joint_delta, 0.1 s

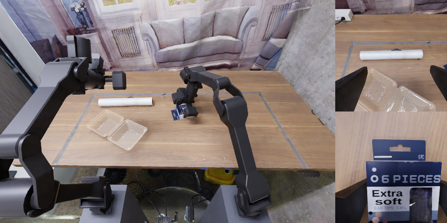R joints 19 138 117 -65 -13 -83, 444 -55 22, 0 23 -97, 97 22 5, 72. L joints 1 70 73 -44 0 0, 351 257 276, 76 2 -65, 2 -100 -1, 86. Camera -146 5 631, 69 3 -72, 1 -100 -2

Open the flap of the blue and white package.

R499478510469500502459 L444457406574487495501
